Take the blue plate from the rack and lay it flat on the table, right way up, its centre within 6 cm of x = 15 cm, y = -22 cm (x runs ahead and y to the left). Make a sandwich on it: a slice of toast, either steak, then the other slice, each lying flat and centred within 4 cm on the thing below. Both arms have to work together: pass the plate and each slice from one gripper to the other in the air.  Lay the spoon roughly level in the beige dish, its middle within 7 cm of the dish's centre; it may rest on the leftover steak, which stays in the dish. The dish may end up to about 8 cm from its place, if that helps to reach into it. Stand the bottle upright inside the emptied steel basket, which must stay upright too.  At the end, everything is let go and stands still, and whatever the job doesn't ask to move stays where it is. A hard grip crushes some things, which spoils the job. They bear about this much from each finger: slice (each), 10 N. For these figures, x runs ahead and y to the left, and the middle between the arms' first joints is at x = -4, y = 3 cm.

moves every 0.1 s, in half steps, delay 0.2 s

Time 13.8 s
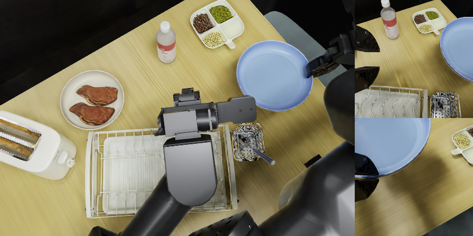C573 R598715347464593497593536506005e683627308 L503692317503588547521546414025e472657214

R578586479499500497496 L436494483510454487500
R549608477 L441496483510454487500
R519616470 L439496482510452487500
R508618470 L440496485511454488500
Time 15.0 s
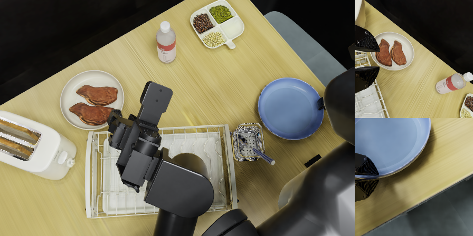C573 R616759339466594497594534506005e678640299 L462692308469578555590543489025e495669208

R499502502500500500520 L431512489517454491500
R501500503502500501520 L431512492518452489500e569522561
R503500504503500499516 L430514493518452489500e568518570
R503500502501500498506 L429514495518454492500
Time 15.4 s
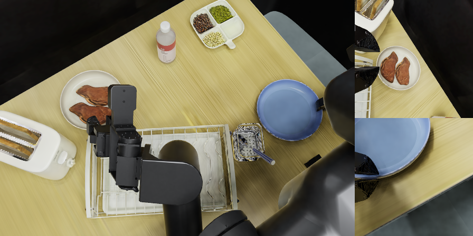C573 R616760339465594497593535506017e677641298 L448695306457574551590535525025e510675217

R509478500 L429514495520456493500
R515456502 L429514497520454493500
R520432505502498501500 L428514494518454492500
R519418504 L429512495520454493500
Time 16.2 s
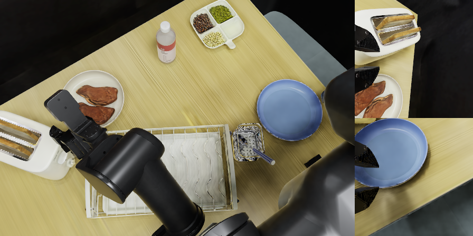C573 R612739340460592498591540509051e682632297 L421701305436568536560515579025e514676234

R383442513505490519540 L425516486521452491500
R385442514505490519531 L448516487511468492500
R383442513505490519517 L479506500506486497500
R383442513506490517507 L495500504
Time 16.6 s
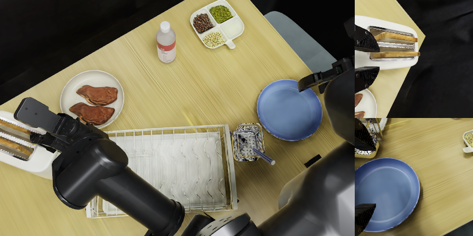C573 R589727343449586497585551515098e680636301 L407704303430567523533501595025e509675237

R383440513505490519500 Le481500476
R383440513505490519500 Le478500469
R385442514506492517500e453548538 L499504497
R381440512507492520500e447552537 L503502502
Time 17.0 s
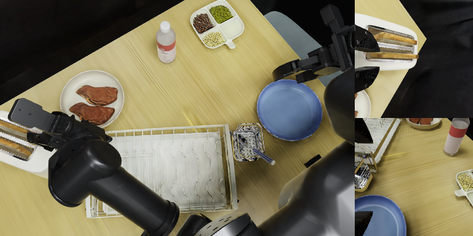C573 R566715345438579497576561522105e674643310 L406704303429567523531499595025e507675236

R382440510504492521500
R388442511504492518500 Le473496467
R414456511504494514500 Le467496461
R436466508503494511500 L498506495
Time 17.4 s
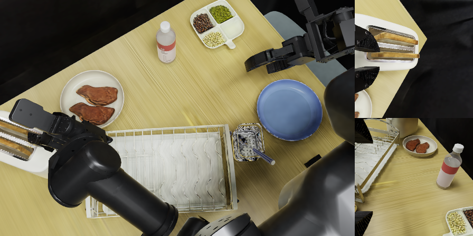C573 R543704347429570495567569528105e664651317 L407703304430567524531498595025e505675235

R469484503502496505500 L504504500
R488496500
hold
hold
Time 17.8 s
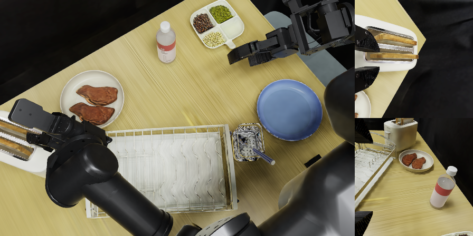C573 R535699349426567494562572530105e658655321 L407704304430567524532500595025e503675231

hold
hold
hold
hold
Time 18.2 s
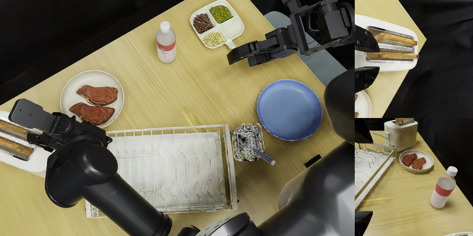C573 R535699348426567494562572530105e658655321 L406704303430567523531500595025e502675231

hold
L486512501
L469524501500502500500
L458530502497502501495e455488482
L454532504497500501495e451484484
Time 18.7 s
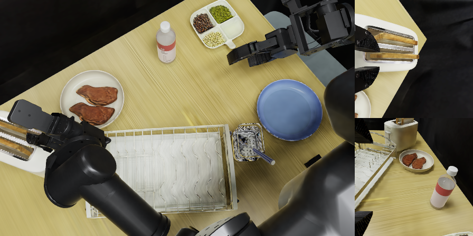C573 R535699348426567494562572531105e658655321 L404707304430567524532499595025e500674230

L459532507500502500495
L468530512
L470528508
L471526511
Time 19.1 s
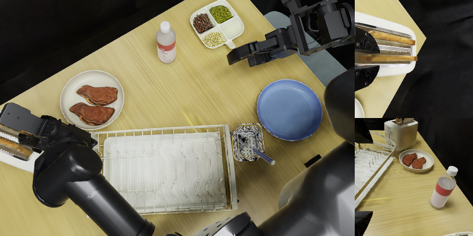C573 R535699348426567494562572531105e658655321 L395713305430567524533500595020e493671228

L471524511
L471522511e471488507
L484512507500500500495e478490502
L497506501498500499495
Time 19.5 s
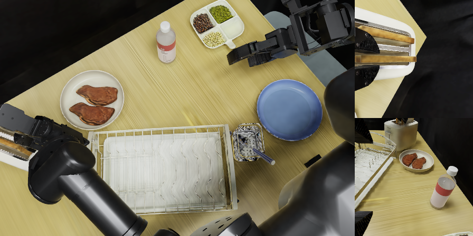C573 R535699348426567494562572531105e658655321 L389719307430567525532499595019e489670230

L504506500498500499495
L503506499498500499495
L503506499498500499495
L504506497
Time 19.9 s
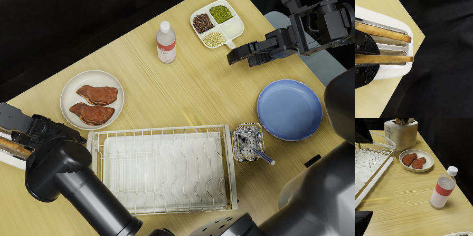C573 R535699348426567494562572531105e658655321 L389719307430567525532499595014e487669230

L504506497
L503504499
hold
hold
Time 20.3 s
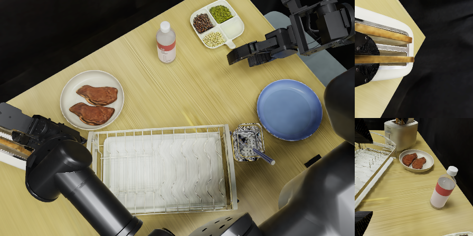C573 R535699348426567494562572531105e658655321 L389719307429567524532500595011e487669230

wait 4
L502482501
L502464501
L495430504
L487400502
L497380505507502504500
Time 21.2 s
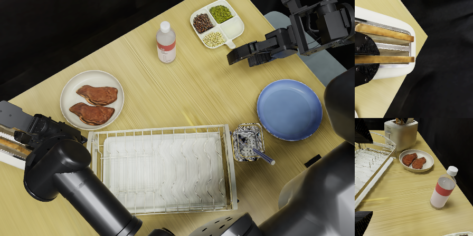C573 R535700348426567494562572531105e658655321 L391715307432569523533501594011e487669230

L512372507508504502500
L555416517514512499500
L592462528519520495500
L614502522517524491500
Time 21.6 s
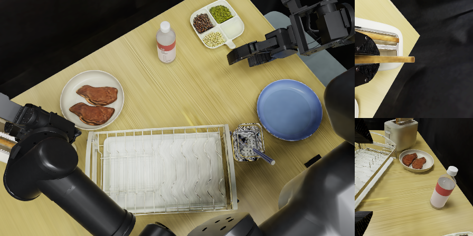C573 R535700348426567494562572531105e658655321 L397695310434568531538495592011e488669230

L612500521518524492500e542514437
L613502519518522492500e539508430
L614502522516524493500
L616502526517524491500
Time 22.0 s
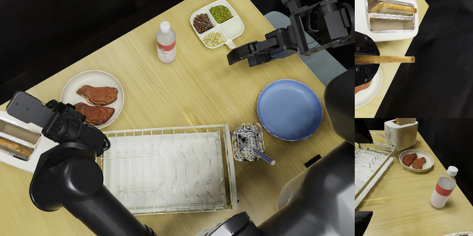C573 R535700348426567494562572531105e658655321 L422697315448568551554480582011e497672222

L616502526519524490500
L617504524518524492500e530490434
L615504523517524491500e521486434
L619506525517526491500
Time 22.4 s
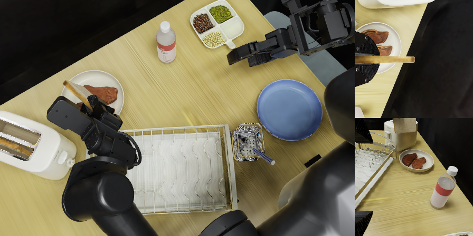C573 R535700348426567494562572531105e658655321 L448699321464564568565465567011e506673210

L618504527517524491500
L619504525517524491500
L620502528519524490500e511484460
L621504526518524489500e503484465
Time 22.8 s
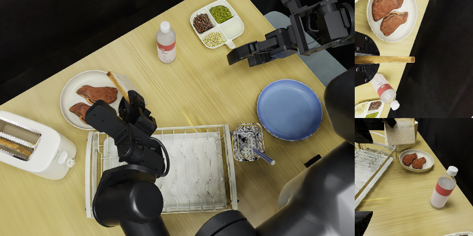C573 R535700348426567494562572531105e658655321 L473701327483557580573453549011e511670201

L622508524517526491500
L620506528517526491500
L618506527518526489500
L613504527518524489500
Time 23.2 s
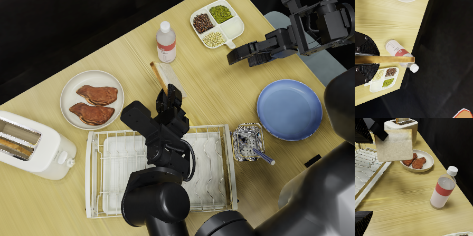C573 R535700348426567494562572531105e658655321 L499703333504547588576442528011e514669196

L610508525517522491500
L587502521513518493500
L560500515509512496500
L523494513507506499500
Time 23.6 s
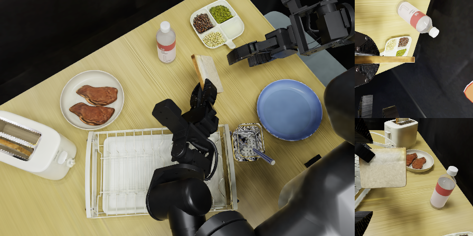C573 R535700348426567494562572531105e658655321 L522705337522537590574434509011e516669196

L503494506e486500501
L491490504e484498500
L491492504
L493492505
